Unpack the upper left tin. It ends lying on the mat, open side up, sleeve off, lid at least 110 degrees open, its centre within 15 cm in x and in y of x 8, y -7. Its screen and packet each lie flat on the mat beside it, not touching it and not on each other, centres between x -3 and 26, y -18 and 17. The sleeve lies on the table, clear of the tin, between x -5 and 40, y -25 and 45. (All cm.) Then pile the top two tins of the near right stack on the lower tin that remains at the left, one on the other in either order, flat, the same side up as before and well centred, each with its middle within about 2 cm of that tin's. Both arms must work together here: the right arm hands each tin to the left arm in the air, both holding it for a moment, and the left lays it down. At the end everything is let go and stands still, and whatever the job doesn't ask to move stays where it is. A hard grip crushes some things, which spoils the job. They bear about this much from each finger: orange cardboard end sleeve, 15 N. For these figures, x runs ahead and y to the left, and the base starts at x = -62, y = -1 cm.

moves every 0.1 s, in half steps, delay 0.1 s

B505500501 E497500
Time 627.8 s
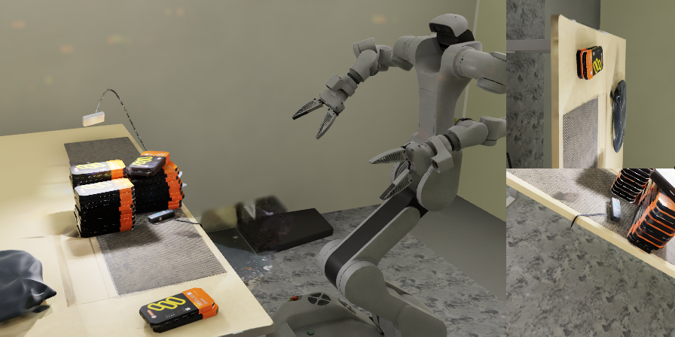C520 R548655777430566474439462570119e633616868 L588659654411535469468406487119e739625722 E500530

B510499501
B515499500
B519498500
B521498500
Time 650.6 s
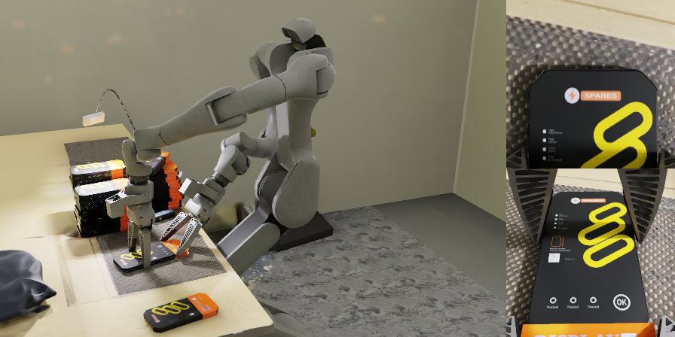C520 R435719667441571462446500584098e532662766 L413721651495600497445500584094e478586622 E500530

R544508543501494496500
R528508559503490497500
R522508565503484499500
R518508570503482499500
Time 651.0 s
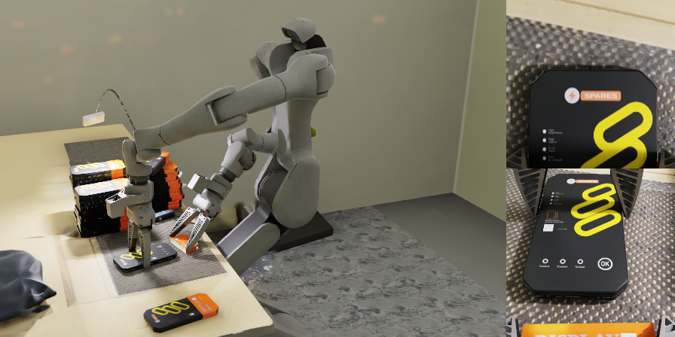C520 R441719676443572459442500581098e537660776 L413721651495600497445500584094e478586622 E500530

R520508571503482499500
R520508558503484499500
R518508546503488499500
R514508528503494499518
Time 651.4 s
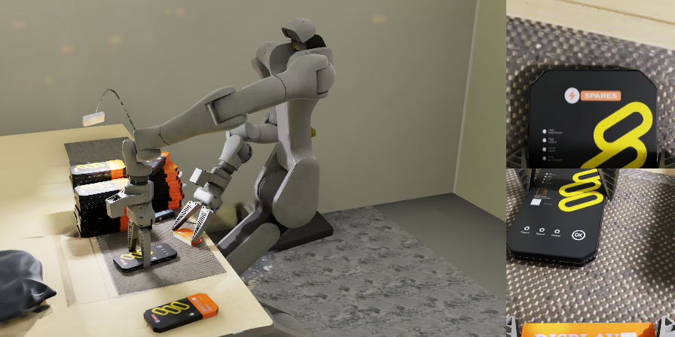C520 R443719689448572453433500574098e535657792 L413721651495600497445500584094e478586622 E500530

R511508512503498499518e493494521
R506502500500498500510e492498510
R499496497
R499496497
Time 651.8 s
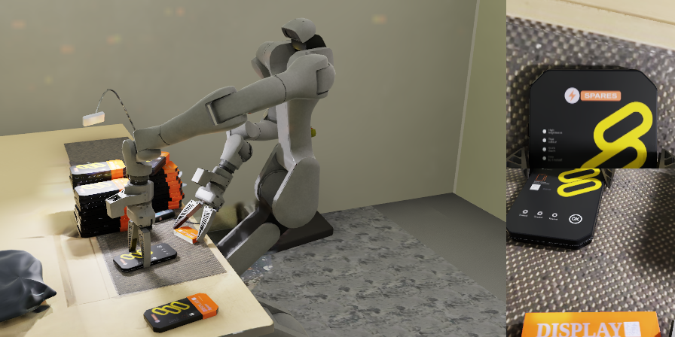C520 R445720690449572453432499573114e534656796 L413721651495600497445500584094e478586622 E500530

hold
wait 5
R503484499 L502494501514502509500
R504468501 L503488499526506516500
R498466499500496500460 L506482494533508520500
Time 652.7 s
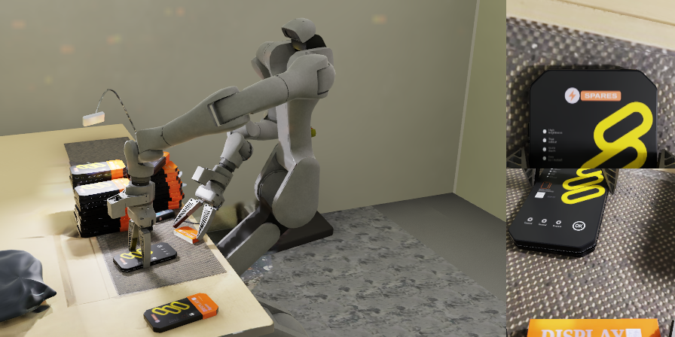C520 R445717690449572453432499573114e533656797 L413720651491600503447493584094e481585618 E500530

R494472494497490501460 L511482493537510521500
R484480484497484503460 L513482494540510520500
R475488481494480504460 L513484492538510518500
R469490481494480504460e429492541 L515484493538510518500
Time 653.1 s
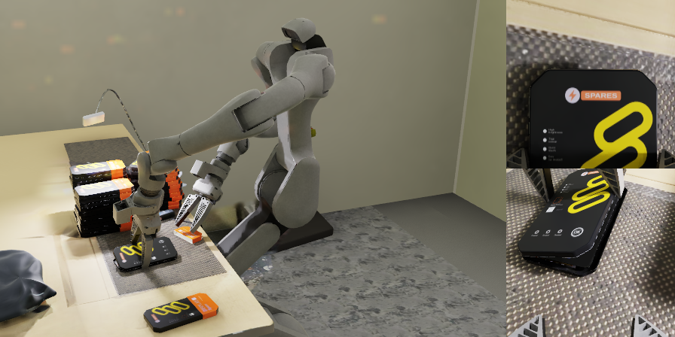C520 R443712687452570447426500567049e528656799 L413717651477593529457464583094e494585603 E500530

R469494485496480505463e431490539 L515486488538508518500e550534467
R466494482495480507479 L515488488539508516500e535540478
R464494481495480507500 L523498489538508511500
R466496477495482507500 L517502495522504503500
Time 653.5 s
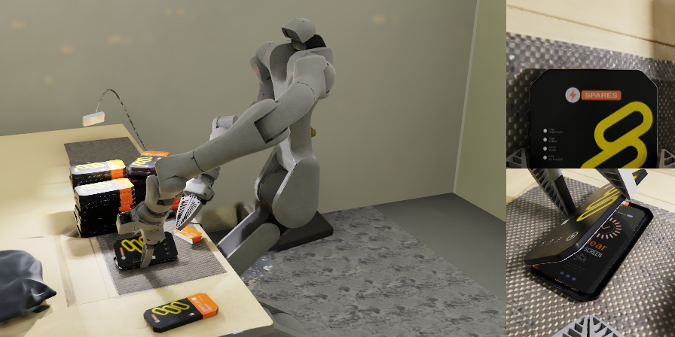C520 R439711682459566437416501555000e516655805 L414713649468578554469438572094e502590597 E500530

R469498472495484507500 L508502501506500500500
R474504465496490505500 L504500508
R478508460499494504500 L502500505
R482512447
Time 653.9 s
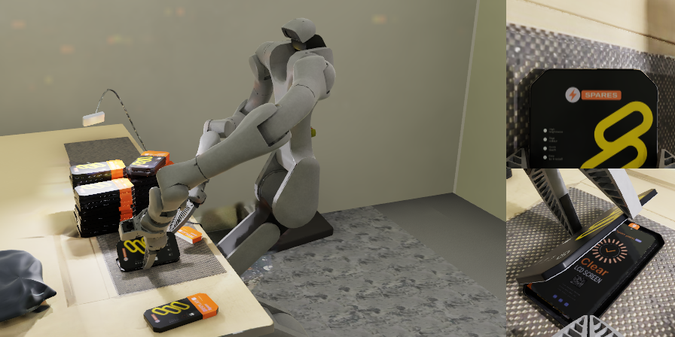C520 R435711676464563431411499546000e508655804 L416713648468574558471433569094e502592597 E500530

R482516436
R483516445
R484512456
R489508477
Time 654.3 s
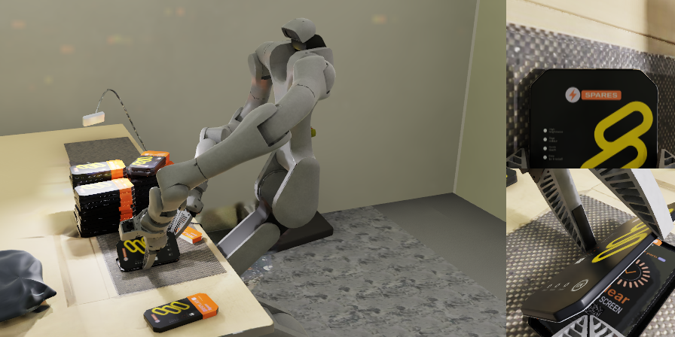C520 R433714663465562430411499545000e504659795 L416713648468574559471433569094e502592597 E500530

R491504495
R494500500
R496500501
R496500501
R496500501
R496500501
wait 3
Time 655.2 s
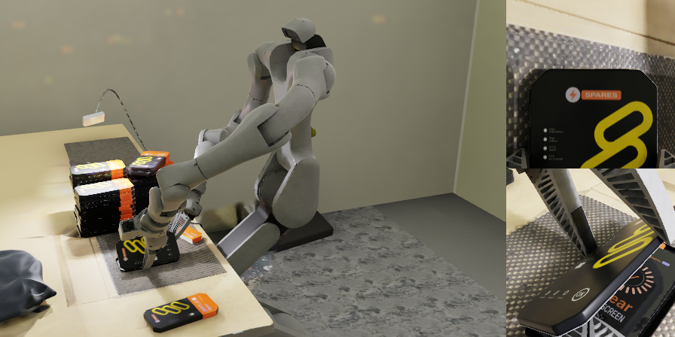C520 R432715662464563431411499545000e503660793 L416713648467574558471433569094e502592597 E500530

L501496503501500498527
L501490503501500498527
L499486502500500500516
L499488497
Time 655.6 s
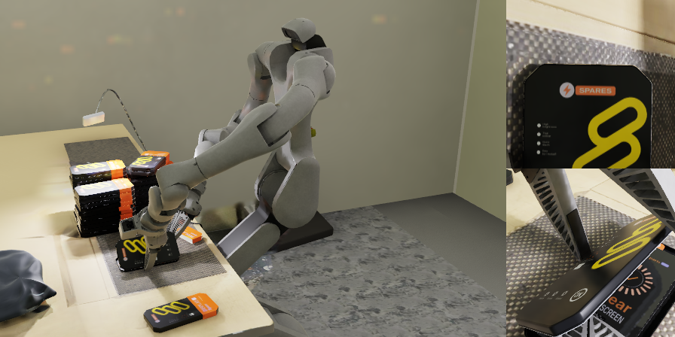C520 R432715662464563431411499545000e503660793 L416712649468574559470433568117e502592597 E500530

R505490493 L494490498
R507478487 L495492496
R513466475 L495494496
R518462468 L495494496
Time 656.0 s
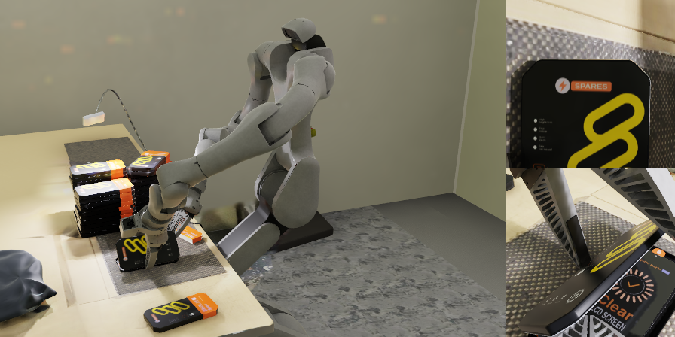C520 R432711660463563431411498546000e503660790 L417711649469574559470433568119e503591597 E500530

R521466459 L495496496
R524470455 L495496496
R524478455 L494496498
R524486455 L496498499
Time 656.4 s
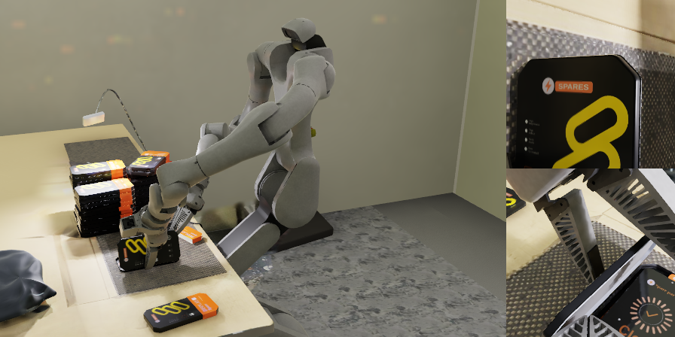C520 R436705652464562431411499546000e503662782 L416711649468574559470433568119e503591597 E500530

R520494462
R512498470
R504494506 L503498484
R498488535e488494534 L510496472
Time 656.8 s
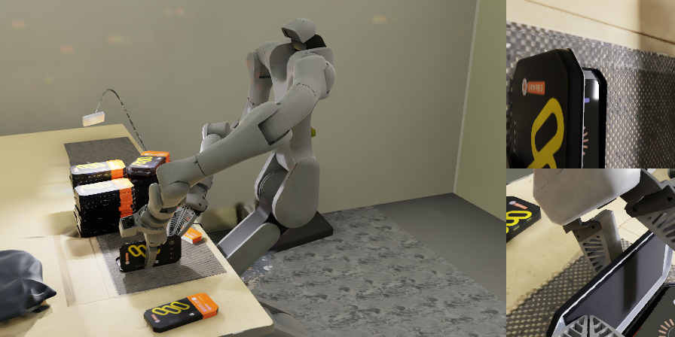C520 R438703647463562431411499546000e502663780 L416711648468574559470433568119e503591596 E500530

R497478575e488486570 L518494460
R490470602 L520494454
R487458610498500499540 L523494453
R489450604496498501540 L523494453
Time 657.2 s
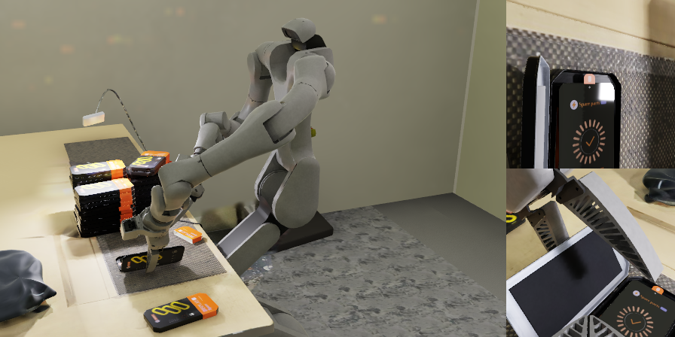C520 R433696662462561430412499547006e501660790 L419709641468574559471433568119e505589595 E500530

R484436600493500502540 L523492453
R480428599491500501540 L522492455
R484436600493496502540e514426611 L520482460e521496488
R488446602496494501540e520418607 L519474464e524492487
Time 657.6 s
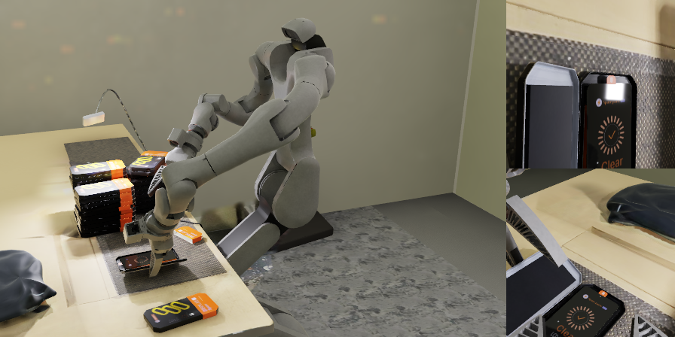C520 R424677685459554426412499548077e504649811 L422706631467574559471433568119e508587593 E500530

R490462609501492498536 L517486495486500491460
R493474612504492495522 L506490525471500486460
R492492620507490492508 L494502547459504484473
R505508572505492491500 L498510529470504488500
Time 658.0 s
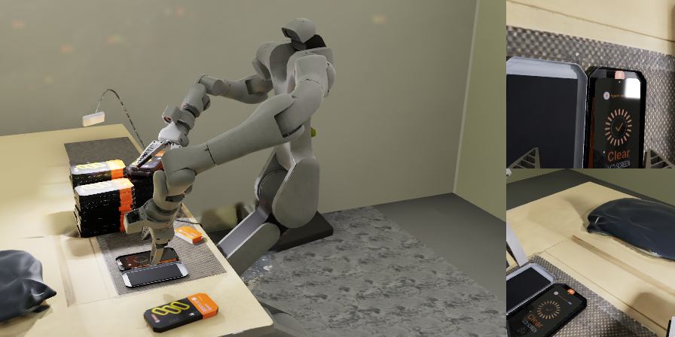C520 R418667708463554425410497543111e508636826 L424705633475586544464449579074e509584593 E500530

R498510578507492492500 L496518541465504484500
R486498612511486493500 L498534548451502476500
R480508637515484493500 L493534568443504474500
R482514636515484493500e496442530 L487536572452506479500
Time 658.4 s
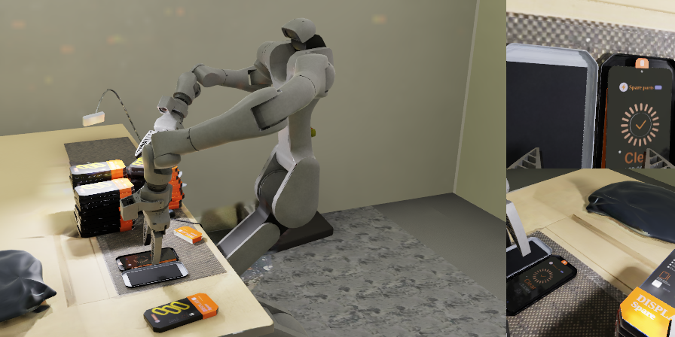C520 R414666729471561426406497535111e509627832 L424711640490598515459482589073e497581601 E500530

R480510637513484492500e486444527 L484538577461506484500
R481512638516482491500 L484534564480504491500
R480508637516482491500 L487528555495502496500
R482504606513486494500 L493516525e475490536
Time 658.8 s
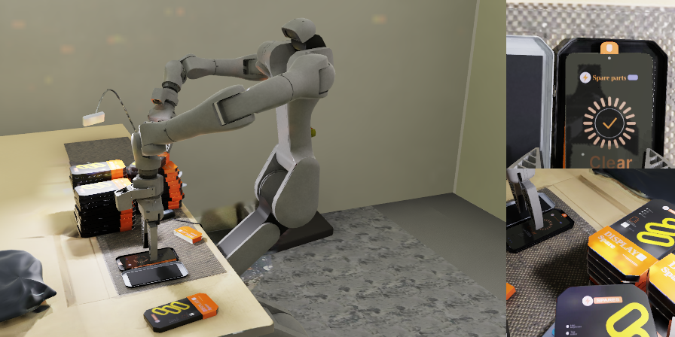C520 R410667757483570430403499523111e506618836 L421716652497600499461500592073e482583616 E500530

R486502578508492496500 L500506511e485478524
R495502539504496499500e491472507 L489492502
R498500512e498478506 L492496504
R509508499 L499502504
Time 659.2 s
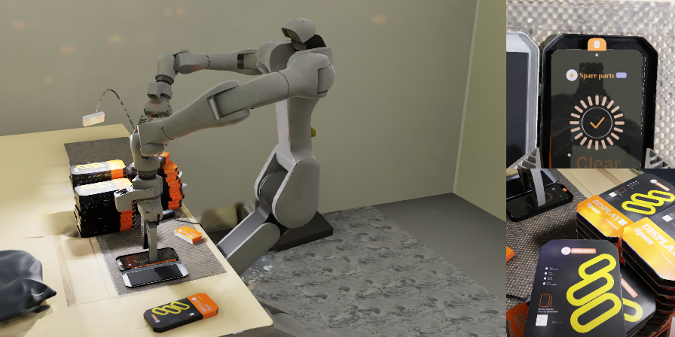C520 R407667767485572433402498520111e502613837 L421717653498600499461500592073e480581619 E500530

R507504498
R505502498
R505502498
hold
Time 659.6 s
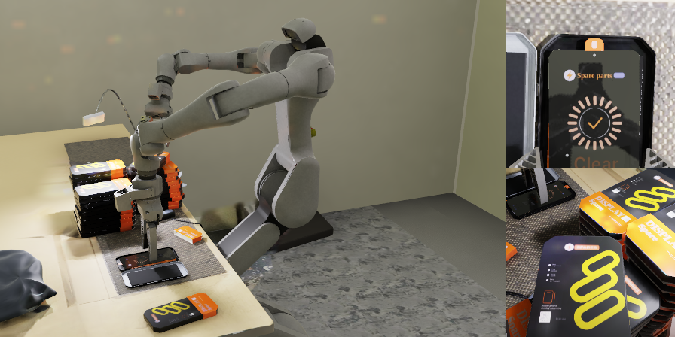C520 R407667767486572433402499520111e502613837 L421717654497600499461500592073e479581620 E500530

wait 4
L494506500
L488512498501500496500
L494512500
L499510504
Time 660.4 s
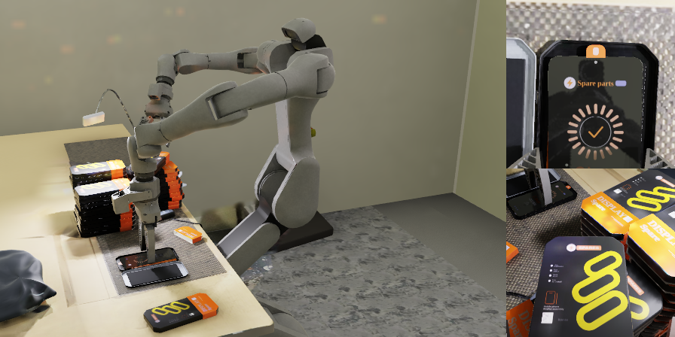C520 R408667767486572432402499519111e502613837 L419719653499600499460501592073e478583622 E500530

L501510504
L501512503e494496511
L500508500e495494509
L493498502
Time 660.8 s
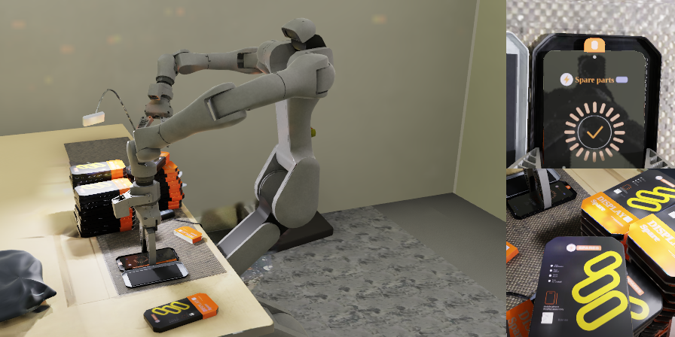C520 R408667767486572432402499519111e502613837 L420721653500600499460500592073e477584623 E500530

L496498501
hold
hold
L499498502499500502495
L499498502499500502495
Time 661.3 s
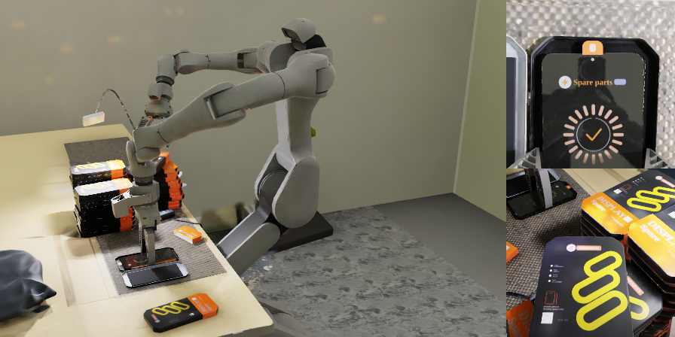C520 R408667767486572432402499520111e502613837 L419721653499600499460500592072e477583624 E500530

L499498497500500500494
L499498497500500500495
L500498500500500500495
L501500503500500500507
